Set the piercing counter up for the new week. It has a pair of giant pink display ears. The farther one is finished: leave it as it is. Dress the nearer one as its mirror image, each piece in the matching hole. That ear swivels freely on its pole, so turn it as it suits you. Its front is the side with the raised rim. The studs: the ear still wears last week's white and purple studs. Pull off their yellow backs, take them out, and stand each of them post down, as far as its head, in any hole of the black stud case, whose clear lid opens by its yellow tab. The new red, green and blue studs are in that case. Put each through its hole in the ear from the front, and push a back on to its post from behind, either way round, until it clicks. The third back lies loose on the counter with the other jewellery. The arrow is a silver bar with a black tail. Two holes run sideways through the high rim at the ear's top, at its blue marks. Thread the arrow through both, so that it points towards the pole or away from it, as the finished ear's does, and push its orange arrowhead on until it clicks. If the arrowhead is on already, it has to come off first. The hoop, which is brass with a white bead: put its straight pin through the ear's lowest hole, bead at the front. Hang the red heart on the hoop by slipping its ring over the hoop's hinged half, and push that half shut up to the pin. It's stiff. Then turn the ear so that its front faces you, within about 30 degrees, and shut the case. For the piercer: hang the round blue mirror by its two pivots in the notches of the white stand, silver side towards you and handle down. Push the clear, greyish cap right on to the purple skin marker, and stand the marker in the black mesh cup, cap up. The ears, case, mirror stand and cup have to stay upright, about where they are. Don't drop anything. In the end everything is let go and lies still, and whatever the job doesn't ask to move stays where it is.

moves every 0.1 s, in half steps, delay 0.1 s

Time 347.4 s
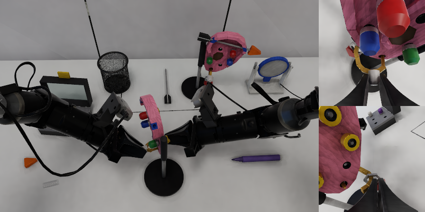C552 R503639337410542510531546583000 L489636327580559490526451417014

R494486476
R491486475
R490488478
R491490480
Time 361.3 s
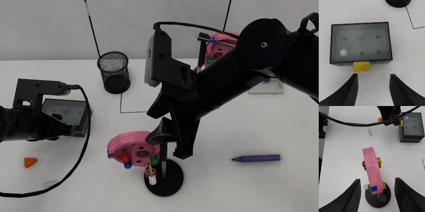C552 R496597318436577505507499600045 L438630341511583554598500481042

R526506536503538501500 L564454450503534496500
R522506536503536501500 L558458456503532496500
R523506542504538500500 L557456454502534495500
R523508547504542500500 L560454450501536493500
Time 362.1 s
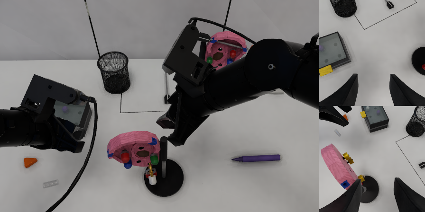C552 R504601329444577530545497589042 L455616329534580549585496448042

R516522568507550505500 L549448456507548492500
R509530577507550505500 L545454458507548492500
R508538582506550503500 L542458460507548492500
R502528558506534503500 L527470470505534493500
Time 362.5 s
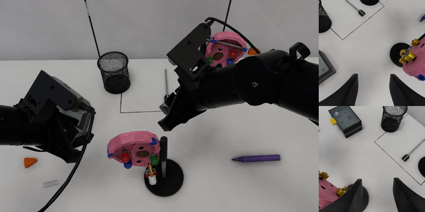C552 R506605340454576547568496573041 L463608323549577541569495428042

R497524558506528503495 L524476473505530493500
R492528566506528503495 L523476474505530493500
R490530566506528503500 L523476474506532494500
R491538568505530504500 L522478473504532495495
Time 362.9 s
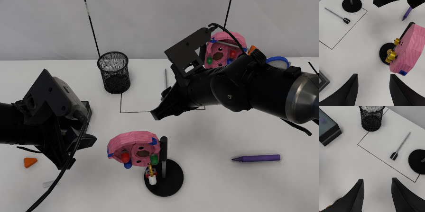C552 R507612349465576555581495559036 L466605320557574535556496417042

R489544569505530504500 L522480473503532494495
R489546569505530504500 L523482474503532494500
R489530547505520504500 L517488482502524495500
R490532546505518504500 L517492482501524493500
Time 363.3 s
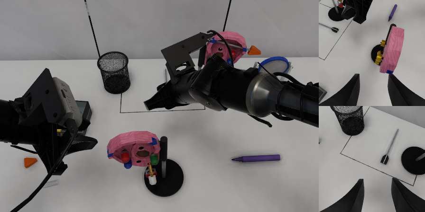C552 R507621360475576560590495543036 L468602317563572528541499409038

R492538552505522504500 L516494480501526493500
R492550561503528505500 L520492478502532492500
R495536541502520504500 L516494483501524493500
R497540540502520504500 L525504487501522493500
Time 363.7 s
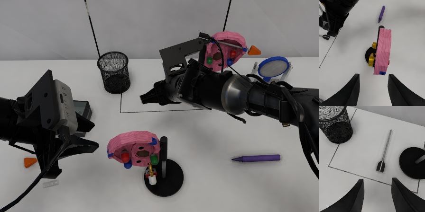C552 R507629368483575564595496531036 L470601315568571520529500404038

R498544544505522504500 L535514488499520494500
R497550549505526504500 L541518487499520494500
R499540537504520503500 L535514488499516494500
R500532530504516503495 L521508493500510496500
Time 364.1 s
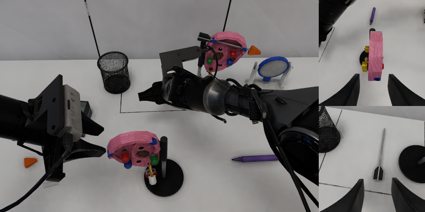C552 R507638375490574567598498518036 L474603314571569514520499402038

R498526526505514504495 L512504496
R497522524506514503500 L507502496
R498520522506512503500 L508502498
R500516516504508503500 L507502496
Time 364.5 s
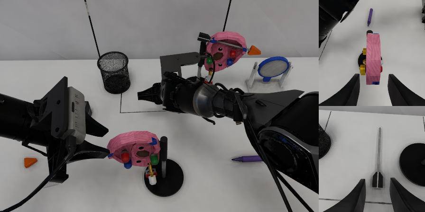C552 R507643379494573569600500509032 L475603314571569512517500402038

R499512514504506503500 L505502497
R498510513503506501500 L504500498
R498508513503506501500
R499510512503506501500
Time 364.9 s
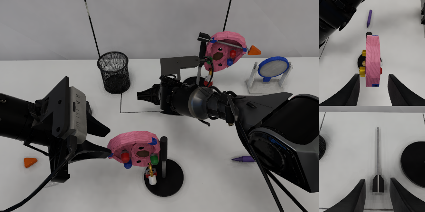C552 R506646381496572569600501505032 L476603314572568512517499401038

R498508510
R499504507
R498498505
R499496503
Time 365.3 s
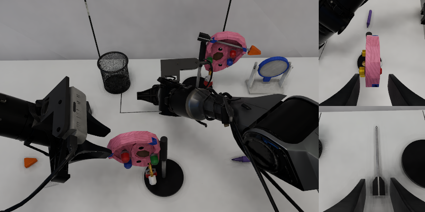C552 R506648382497572570600502502032 L476603314572568512517499401038

R498496501
R498496501
R498496501
hold
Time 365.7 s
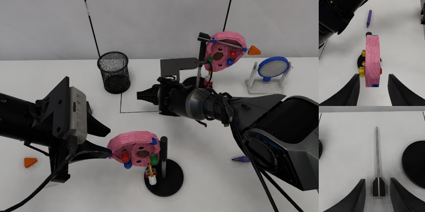C552 R506648382497571570600502503032 L476603314572568512517499401038

hold
R502510504502502499500 L510510502
R504522503 L516516505
R506530503 L518518508
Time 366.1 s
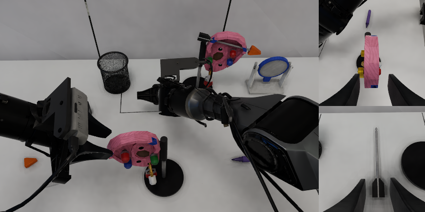C552 R507648383498571571600501502032 L477604313573568510516498401038

R505528502500502500500 L516516512
R502522499 L508510511
R499518498 L509508509
R498518496 L509510509
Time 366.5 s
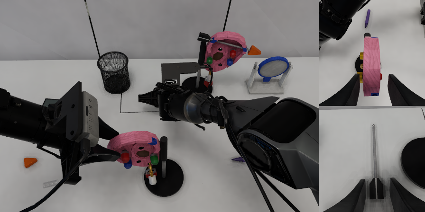C552 R507652383499570571600501500032 L480606314573568510516498401038

R498520496 L511510508
R498520496 L509510509
R498516496 L506506506
R497512495 L501504506
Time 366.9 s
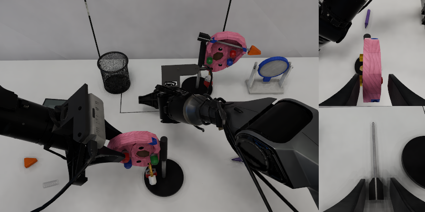C552 R507653383499570571600501500032 L481608314573568510516498401038

R497510495 L498500505
R497510495 L498500505
R497510495 L497500506502496499479
R500508496 L495500507502496499479
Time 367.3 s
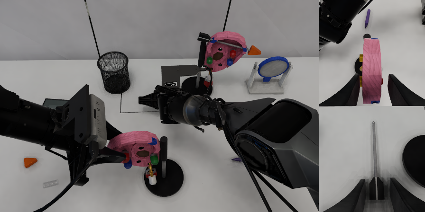C552 R507654383499570571600501501032 L482608314573568510516498401032

R501506497 L494500506503496501490
L496500505501498502495
L496498502500498500495
L495498503500498500495
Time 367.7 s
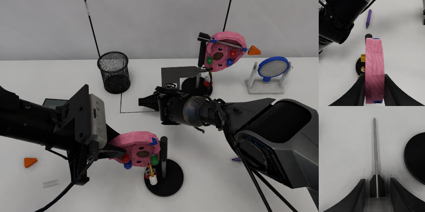C552 R507655383498571571600501501032 L481608315573568511517499401022

L495500503501498502505
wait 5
R500500500500502500469
R500500500500502500469
R500500500500502500482
R501500502500502500482
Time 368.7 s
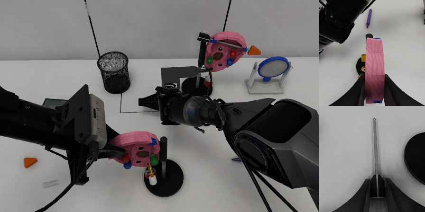C552 R507655383498571571600501501019 L481608315572568512517499401021

R500500500500502500482
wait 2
R503454496501498497490
R504408491
R520380474506484490490
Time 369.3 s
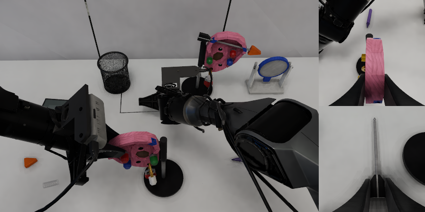C552 R508653382499571570600500501019 L481608315572568512517499401021

R532368458512474484490
R542378443516466478490
R548388441516460475490
R547392439516456475490
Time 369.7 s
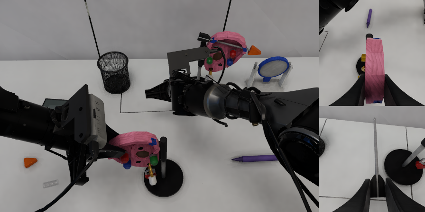C552 R514633375497568573599491512019 L481608315572568512517499401021

R548396438516456475490
R549402435518456474490
R548408433518456474490
R550420432518456474490
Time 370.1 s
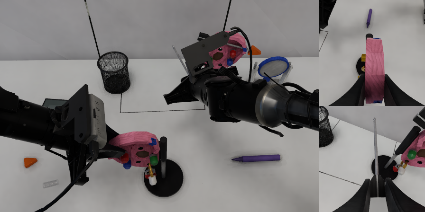C552 R522617365488562577592477533019 L481608315572568512517499401021

R547428432518456474490
R545440431519456476490
R540448431519456476490
R524466451514468484490
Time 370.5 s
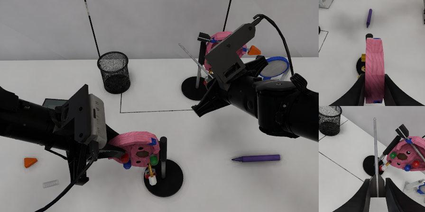C552 R531605354479557579579462549019 L481608315572568512517499401021

R519472451517468484490
R523474445517466484490
R523476438522462482490
R519478438524460481490
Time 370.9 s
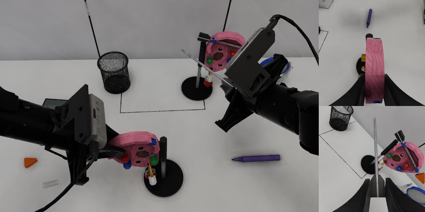C552 R536600346470553580565450557019 L481608315572568512517499401021

R511486444522462482490
R504490461520470487490
R503492462523472488490
R503490462525470487490
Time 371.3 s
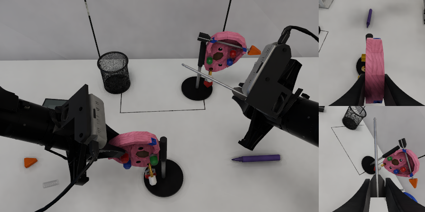C552 R539598338461549578547438562019 L481608315572568512517499401021

R501490459528464485490
R493490461527462483490
R488492461529460482490
R486494465530460480490
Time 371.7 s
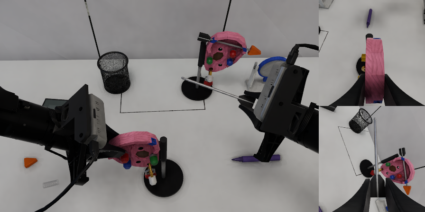C552 R540598333452542577531426560019 L481608315572568512517499401021

R487496466530460480490
R486494469530460480490
R486496469528458480490
R485496472528458480490
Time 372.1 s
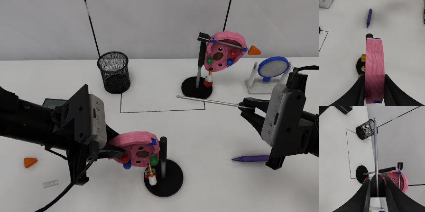C552 R540598329442537572509415552019 L481608315572568512517499401021

R486500474526460481490
R490502476526460481490
R492500477526460481490
R486498478527462483490
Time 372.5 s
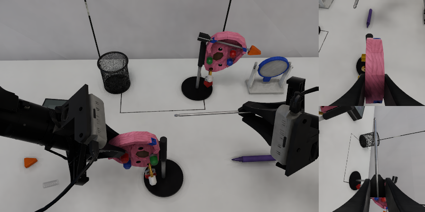C552 R539598325432535564490408539019 L481608315572568512517499401021

R480496479526464486490
R474498485518474491490
R473498487510484497490
R475498491504492500490
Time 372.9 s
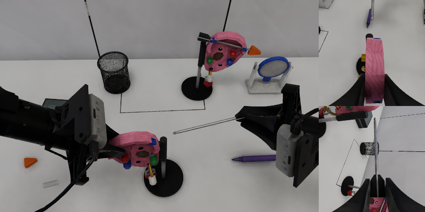C552 R537598323425534557476406525019 L481608315572568512517499401021

R476500493
R479500495
R479502495
R483502493
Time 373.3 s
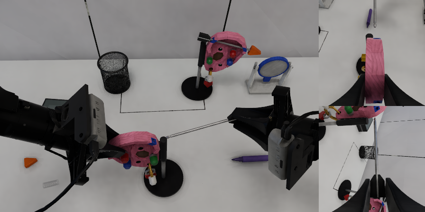C552 R533598322424534555474406522019 L481608315572568512517499401021

R487502493
R493500495
R495500496
R497500495
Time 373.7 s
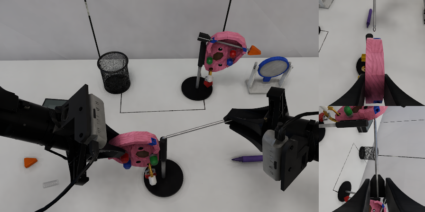C552 R532599322424534556475406523019 L481608315572568512517499401021

R496500493
R497498495
R495498496
R496496497
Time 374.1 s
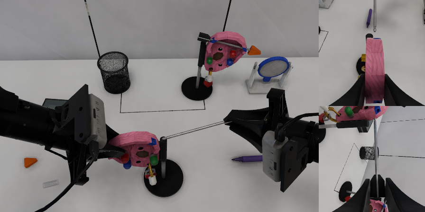C552 R532599322424534556475406523019 L481608315572568512517499401021

R496496497
R498498496
hold
hold
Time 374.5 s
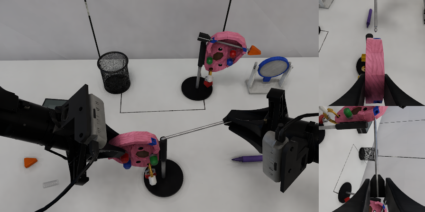C552 R532599322424533555476406523019 L481608315572568512517499401021

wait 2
R500496500
R500492500501500502490
R496494500
R492496498
R490498498
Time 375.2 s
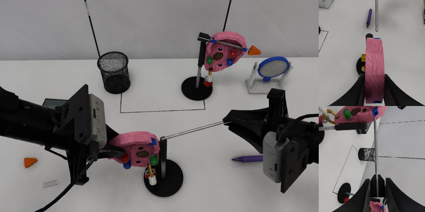C552 R531598321423532555476406522019 L481608315572568512517499401021

R491502500
R497504504
R500504504
R503504505
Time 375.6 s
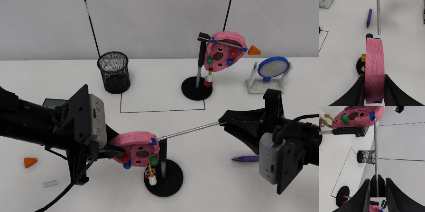C552 R529598321422531554477405522019 L481608315572568512517499401021

R505504504
R505504504
R505504504
R504504503
R504502503
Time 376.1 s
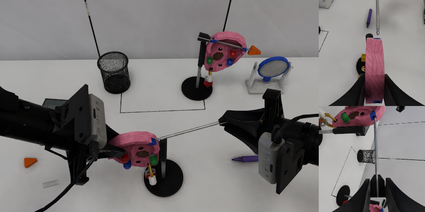C552 R529598321423532555477405523019 L481608315572568512517499401021

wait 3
R496502500
R493504499
R490504498
R486506499
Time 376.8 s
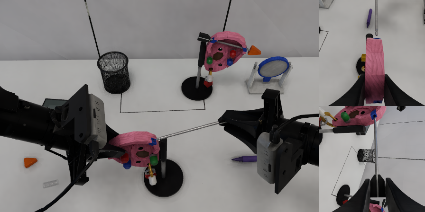C552 R529598321423532555477405522019 L481608315572568512517499401021

R487506498
R487506498
R486506499
R488504499
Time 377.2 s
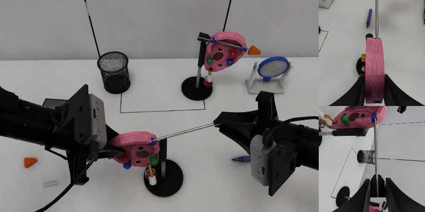C552 R527599321423532555476405522019 L481608315572568512517499401021

R493504499
R496504502
hold
hold
